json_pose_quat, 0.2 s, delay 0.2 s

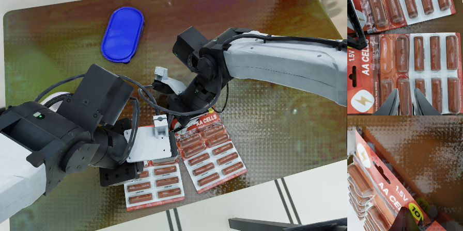R 281 9 13, -39 60 -70, 36 -60 -71, 0. L 214 72 72, -2 -43 -90, -100 -3 3, 16. Camera 118 51 547, 34 -11 -93, -15 -99 6
{"right": {"position": [0.281, 0.009, 0.013], "rotation": [0.370, -0.887, -0.252, 0.116], "gripper": 0.000}, "left": {"position": [0.214, 0.072, 0.072], "rotation": [0.164, 0.703, -0.676, 0.147], "gripper": 0.016}}

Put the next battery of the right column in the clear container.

{"right": {"position": [0.277, -0.006, -0.013], "rotation": [0.326, -0.904, -0.246, 0.128]}, "left": {"position": [0.217, 0.056, 0.059], "rotation": [0.169, 0.706, -0.668, 0.166]}}
